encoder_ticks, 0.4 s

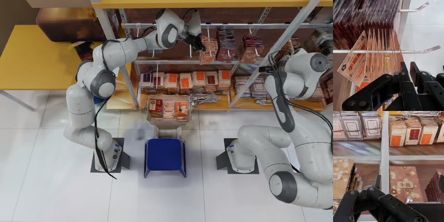R joints -5 -63 -7 -159 -2 127 -10, 352 -512 869, 51 1 -86, 1 100 1, 87. L joints -17 29 -34 -83 -24 139 -121, 521 -172 857, 0 -72 -69, -100 0 0, 11. Camera -244 23 1705, 39 2 -92, 1 -100 -2
1988,1326,1971,235,2025,3492,1940,87,1857,2373,1660,1101,1776,3630,674,11

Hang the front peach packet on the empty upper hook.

1988,1326,1971,234,2025,3492,1940,88,1859,2375,1659,1098,1771,3626,677,12
